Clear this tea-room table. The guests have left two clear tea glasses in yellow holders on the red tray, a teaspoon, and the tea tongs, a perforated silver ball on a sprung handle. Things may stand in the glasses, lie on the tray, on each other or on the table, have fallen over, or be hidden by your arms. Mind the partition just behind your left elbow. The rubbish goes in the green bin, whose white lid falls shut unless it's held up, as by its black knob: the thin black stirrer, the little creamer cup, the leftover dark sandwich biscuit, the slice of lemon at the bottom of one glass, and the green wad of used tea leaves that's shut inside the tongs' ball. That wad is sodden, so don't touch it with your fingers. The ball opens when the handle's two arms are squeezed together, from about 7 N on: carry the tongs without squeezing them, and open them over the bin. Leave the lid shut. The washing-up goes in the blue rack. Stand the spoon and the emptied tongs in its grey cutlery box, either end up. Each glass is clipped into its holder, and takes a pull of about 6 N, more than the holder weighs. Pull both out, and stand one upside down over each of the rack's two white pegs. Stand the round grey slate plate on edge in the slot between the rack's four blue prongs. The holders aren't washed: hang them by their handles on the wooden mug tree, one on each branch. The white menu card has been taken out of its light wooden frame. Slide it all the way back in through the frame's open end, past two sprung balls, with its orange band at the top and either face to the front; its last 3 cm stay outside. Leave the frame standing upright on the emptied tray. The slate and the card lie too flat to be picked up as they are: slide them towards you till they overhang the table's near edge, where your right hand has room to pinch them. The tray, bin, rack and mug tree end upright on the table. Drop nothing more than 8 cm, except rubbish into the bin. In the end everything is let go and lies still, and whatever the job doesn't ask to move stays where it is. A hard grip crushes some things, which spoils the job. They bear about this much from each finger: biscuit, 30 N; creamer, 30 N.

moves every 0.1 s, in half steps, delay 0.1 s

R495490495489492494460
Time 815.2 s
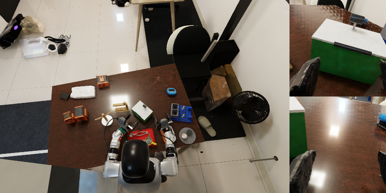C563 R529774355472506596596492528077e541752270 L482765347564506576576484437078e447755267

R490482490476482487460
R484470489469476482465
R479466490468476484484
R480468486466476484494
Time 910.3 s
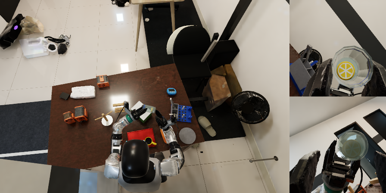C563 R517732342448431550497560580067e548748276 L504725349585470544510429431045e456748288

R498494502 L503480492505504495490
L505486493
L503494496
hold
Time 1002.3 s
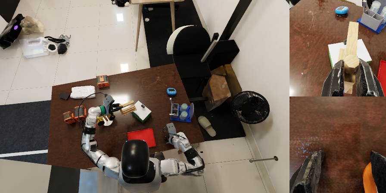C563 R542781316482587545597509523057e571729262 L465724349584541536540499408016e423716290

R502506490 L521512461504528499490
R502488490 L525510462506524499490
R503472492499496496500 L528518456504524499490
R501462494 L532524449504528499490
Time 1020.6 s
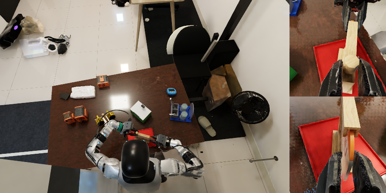C563 R508764308407528526527500596030e570731261 L488756313587545478476499403033e424730285

R498500500500500500506 L502490502
L502492502
L502492502
L502492502
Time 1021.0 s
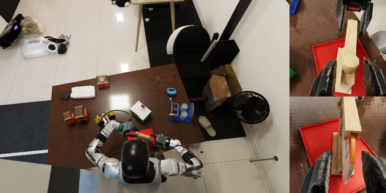C563 R508764308407528526526499596035e570731261 L488756313587545478476499403035e424730285

L502494502
hold
R517496495 L485492503
R532490492 L470484507
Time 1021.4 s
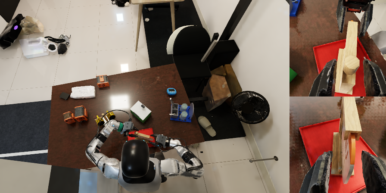C563 R508764307408528525526500596035e570730260 L488755314587544478475500403035e424730285

R542484491 L461480511
R539482499 L465482512
R532484502 L472486509
R526472503 L476474508
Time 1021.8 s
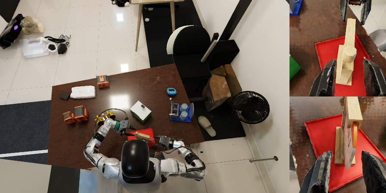C563 R514763305407529524525500597035e572726258 L482752315587544478475500403035e423727285

R524460502 L479460506
R514464502 L487468506
R505476507 L494486501
R501488506
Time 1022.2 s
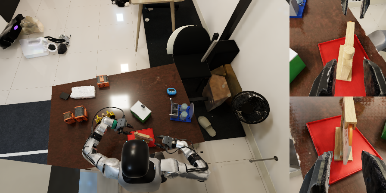C563 R517759305408529525526500597035e574722257 L480747316587544478475501403035e421725285

R503494505
R503494505
R503494505
R503496505
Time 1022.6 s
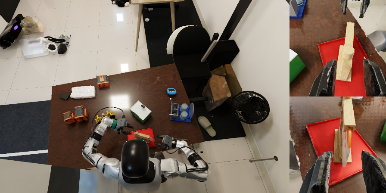C563 R516758305407528525526499597035e574722257 L480747316587544478475501403035e421725285

R502498502
hold
hold
hold
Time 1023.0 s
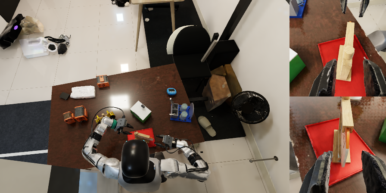C563 R517757305407528526526499596035e574722257 L480747316587544478476501403035e421725285

hold
hold
hold
hold
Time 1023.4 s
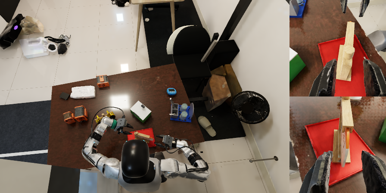C563 R517757305407528526526499596035e574722257 L479747316587544478476501403035e421725285

hold
hold
hold
hold
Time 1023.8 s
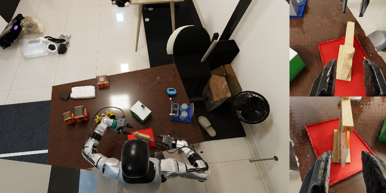C563 R517757305407528526526499596035e574722257 L479747316587544478476500403035e421725285

hold
hold
hold
hold
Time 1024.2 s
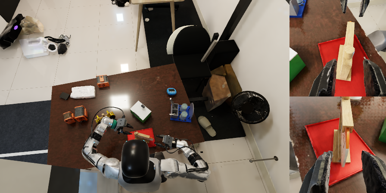C563 R517757305407528526526499596035e574722257 L479747316587544478476500403035e421725285

done
